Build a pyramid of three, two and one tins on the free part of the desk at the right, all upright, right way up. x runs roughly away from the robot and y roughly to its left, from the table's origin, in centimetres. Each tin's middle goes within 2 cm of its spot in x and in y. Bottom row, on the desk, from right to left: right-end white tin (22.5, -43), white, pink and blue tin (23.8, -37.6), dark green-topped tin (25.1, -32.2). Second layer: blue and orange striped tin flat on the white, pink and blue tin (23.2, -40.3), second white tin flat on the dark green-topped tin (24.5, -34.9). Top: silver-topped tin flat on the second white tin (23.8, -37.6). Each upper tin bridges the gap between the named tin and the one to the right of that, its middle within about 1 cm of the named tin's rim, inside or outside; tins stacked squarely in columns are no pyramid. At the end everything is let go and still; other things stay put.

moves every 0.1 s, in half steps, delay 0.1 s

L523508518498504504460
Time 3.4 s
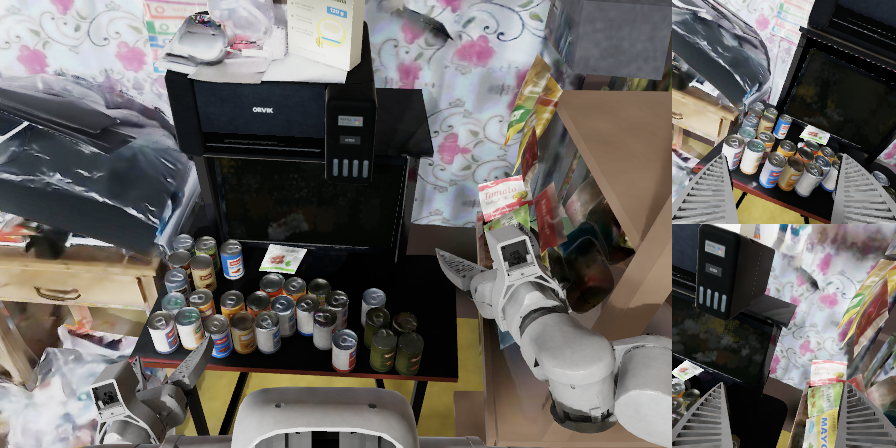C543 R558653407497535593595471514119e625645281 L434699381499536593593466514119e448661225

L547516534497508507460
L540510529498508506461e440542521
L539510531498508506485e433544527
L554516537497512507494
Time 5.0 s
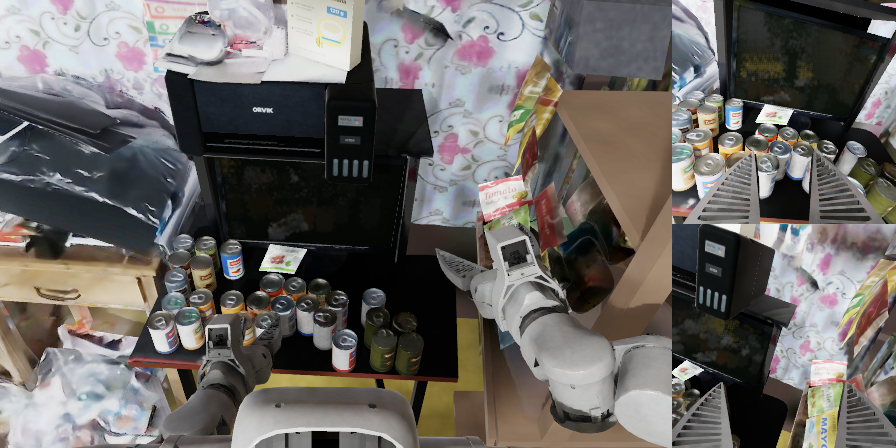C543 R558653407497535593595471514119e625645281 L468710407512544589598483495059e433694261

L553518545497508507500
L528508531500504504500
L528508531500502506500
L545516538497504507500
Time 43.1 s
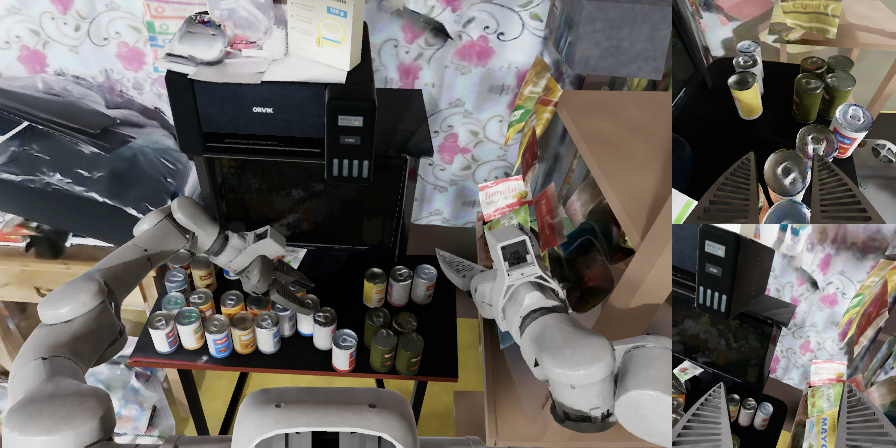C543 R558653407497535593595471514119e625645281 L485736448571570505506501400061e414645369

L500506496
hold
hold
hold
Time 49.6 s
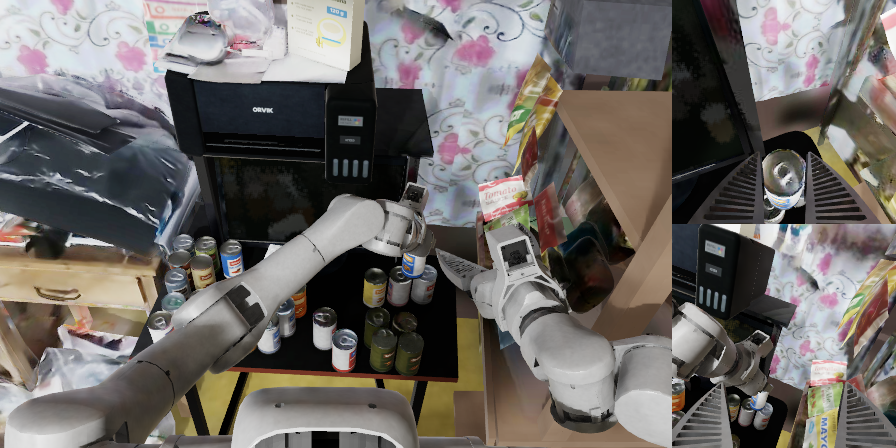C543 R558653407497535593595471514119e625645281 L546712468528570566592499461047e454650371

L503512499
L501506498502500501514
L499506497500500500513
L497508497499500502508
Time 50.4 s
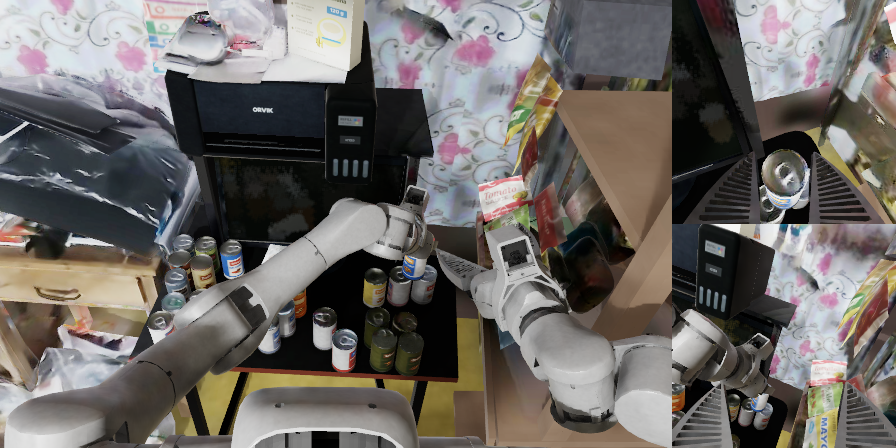C543 R558653407497535593595471514119e625645281 L547713469528570566592500461058e454651371

L473470470510508496500
L452496459511514494500
L442526457509520495500
L437542459508520497500
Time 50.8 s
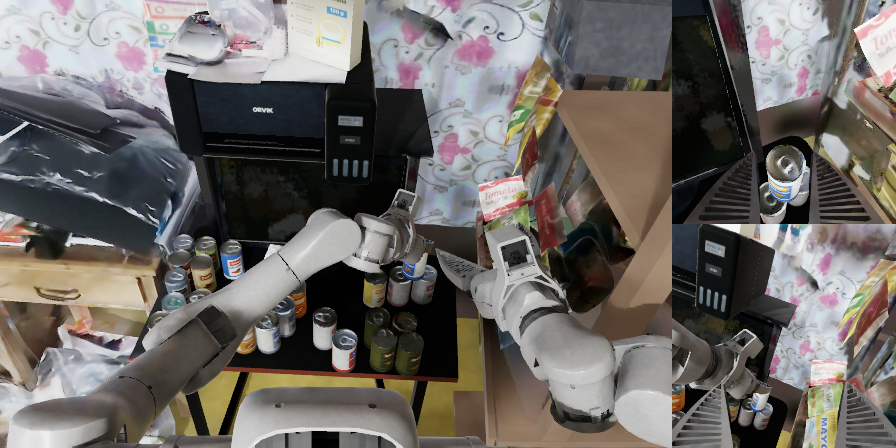C543 R558653407497535593595471514119e625645281 L542709462537563568588499453058e441660368

L433538462508518497500
L434536460509520495500
L435534463509518495500e400522448
L433536464509518495500e407514447
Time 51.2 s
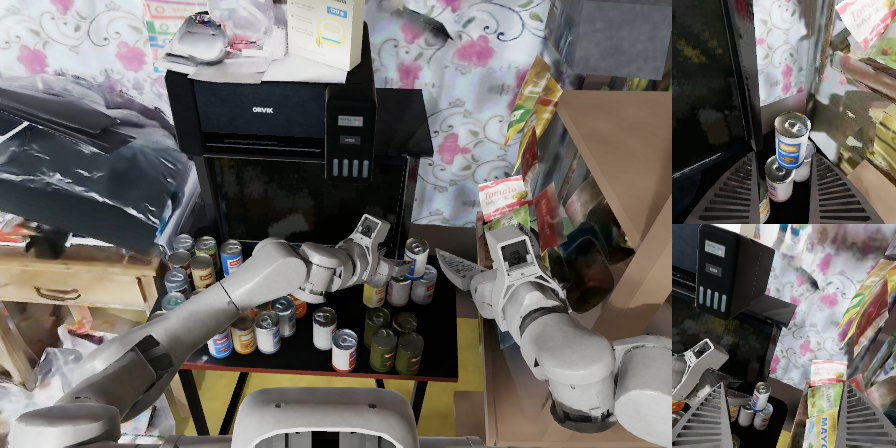C543 R558653407497535593595471514119e625645281 L531715454550557566580499440058e419666360

L436536461507520494500
L430538461506520496500
L453524479503510499500
L452526480501510498500
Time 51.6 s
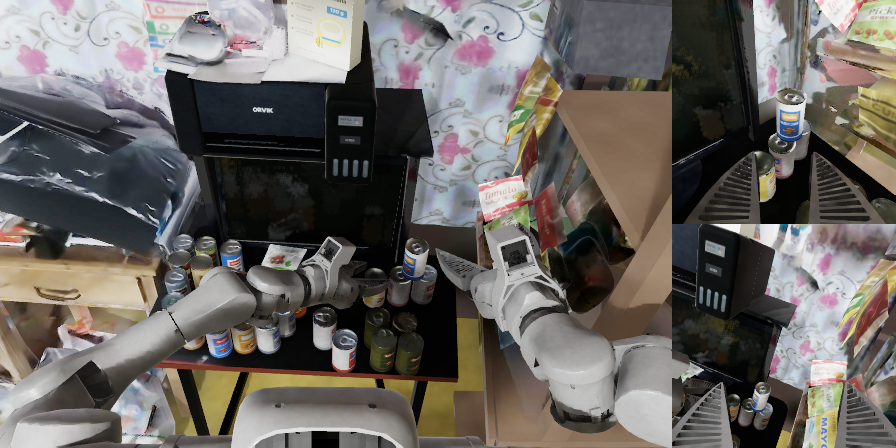C543 R558653407497535593595471514119e625645281 L519721448560551561571500430058e403666351

L449524471504518495500
L431534468503518497500
L452526480501510498500
L452526485501510498500e476498473
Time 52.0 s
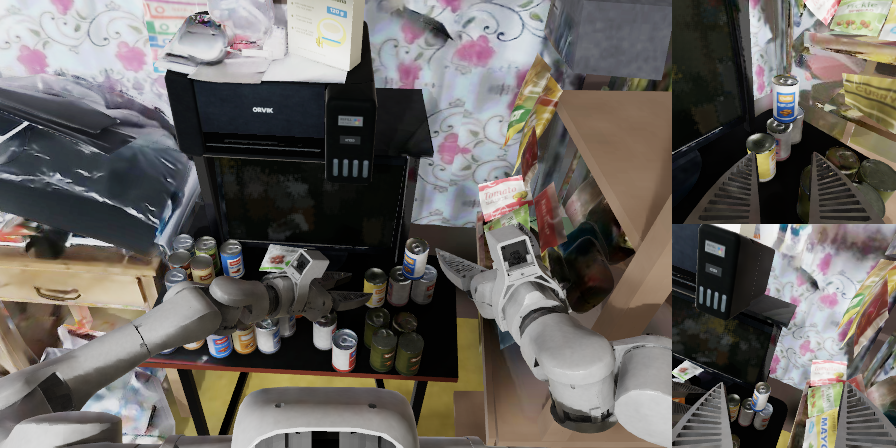C543 R558653407497535593595471514119e625645281 L509725443569548555563499422058e394663345

L453526479501514498500e475496470
L448530479501510498500
L457520484503508499500
L467514491502506501500
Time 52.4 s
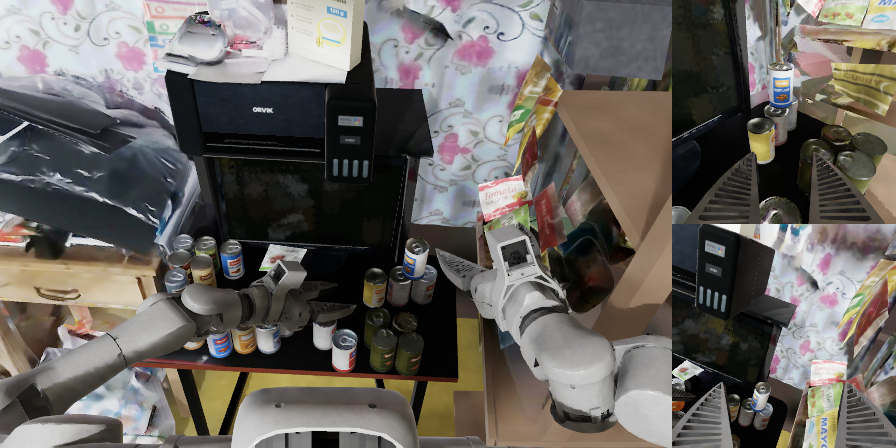C543 R558653407497535593595471514119e625645281 L500729438575545549555499416058e389662340

L473512493500506500500
L477512493501506498500
L479512494
L481512492500504500500
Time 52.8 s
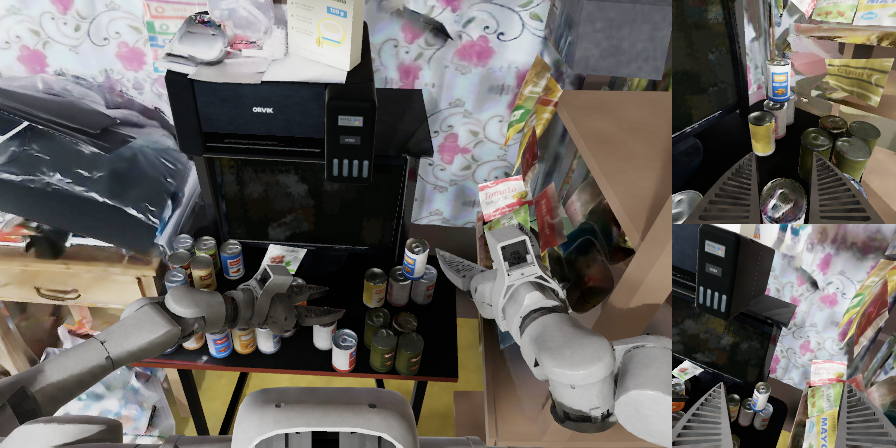C543 R558653407497535593595471514119e625645281 L496730437577544547552500415058e388661339

L486510492
L487508495
L489508495500502500500
L490508494500504500500
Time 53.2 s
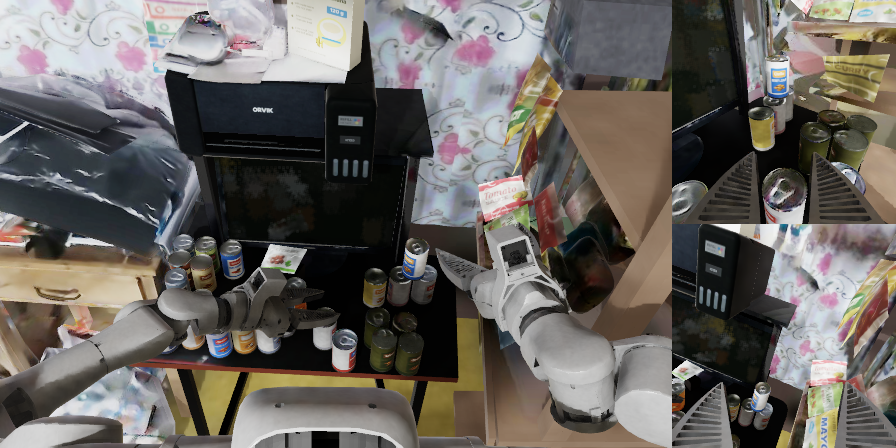C543 R558653407497535593595471514119e625645281 L494732436577544545550500414058e387661338

L487508495
L490504498
L494504498
L498504499
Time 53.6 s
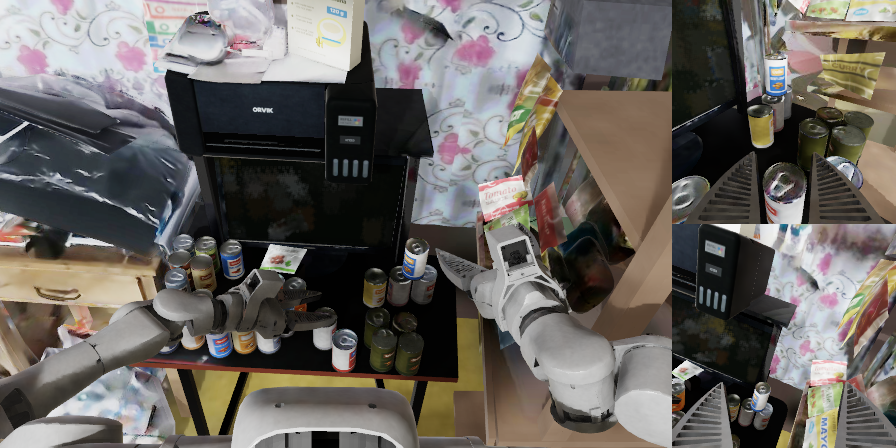C543 R558653407497535593595471514119e625645281 L492732436578544544549500413058e387660338

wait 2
L498518499
L499532497
L502536496
L503532497
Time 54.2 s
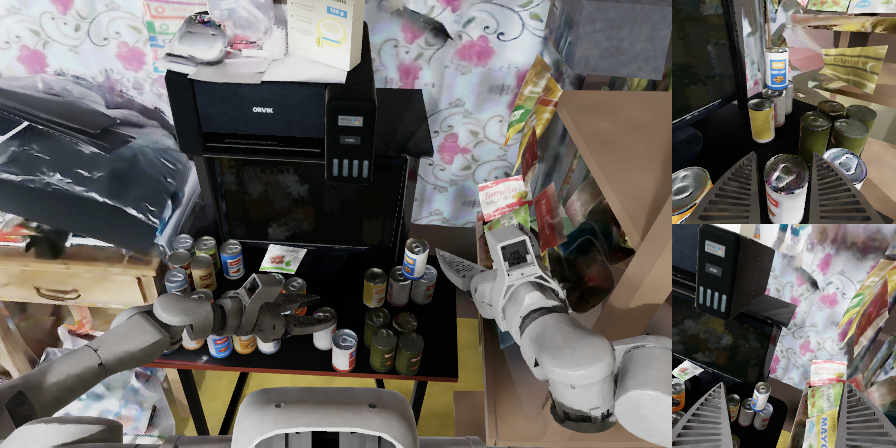C543 R558653407497535593595471514119e625645281 L492737436578544544549500413058e388662338

L503522499
L503512499
L503506499
L503504497
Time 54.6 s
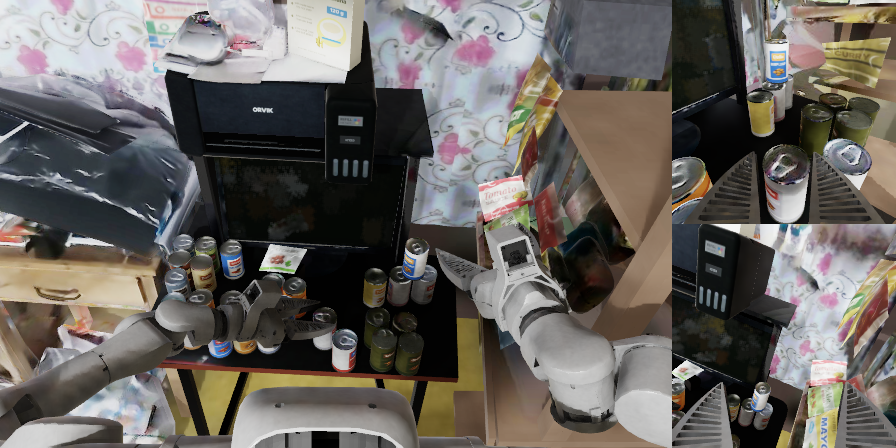C543 R558653407497535593595471514119e625645281 L492740436578544544549500413058e389664338

L501502498498502499494
L501502498498502499494
L501498503500500500488
L504496502501500498488
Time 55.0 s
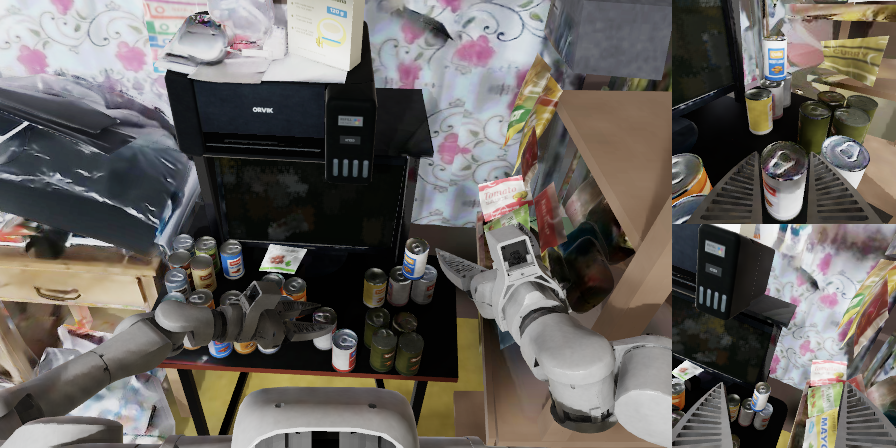C543 R558653407497535593595471514119e625645281 L492741435578545543549499413052e390664338

L502498501500500500488
L502498501500500500494
L500498500500500500494
L509474510500498500494
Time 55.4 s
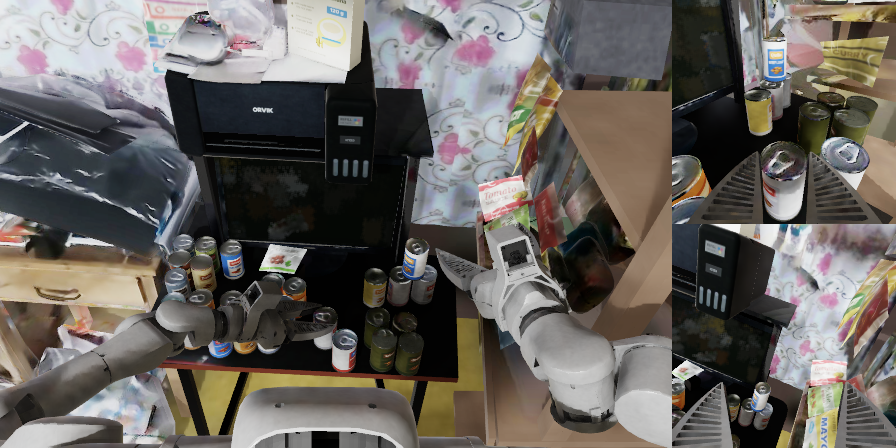C543 R558653407497535593595471514119e625645281 L492741435578545543549499413050e389663339

L517448518500498500504
L529420534503490499500
L539406542502482501500
L549402539500480500500
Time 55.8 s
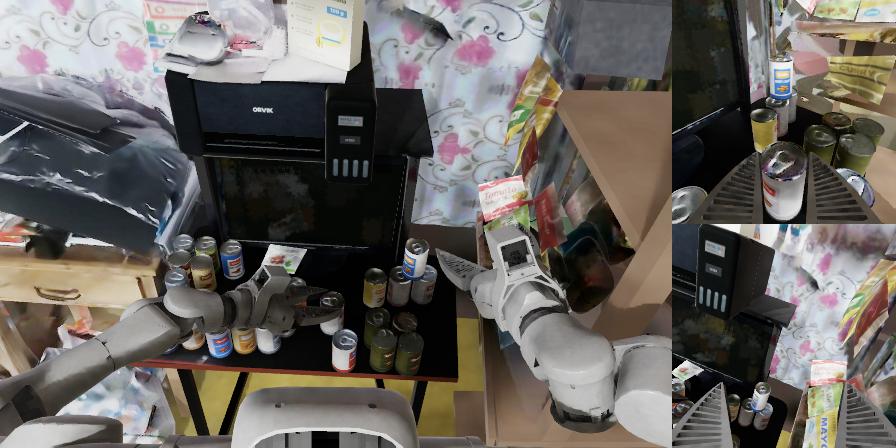C543 R558653407497535593595471514119e625645281 L498727441575545549555499417050e390662340

L552402541500480500500e519512516
L558434543501480498500e538532522
L566474535499480497500
L566490535498480499500
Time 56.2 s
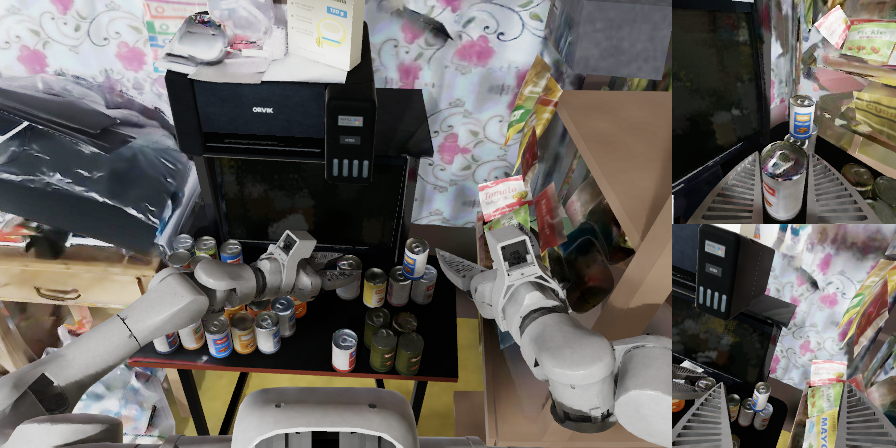C543 R558653407497535593595471514119e625645281 L506714449567544560566500425050e393664343

L543488522498488499500
L542494524499488497500
L542504534500484500500
L550504531500486500500
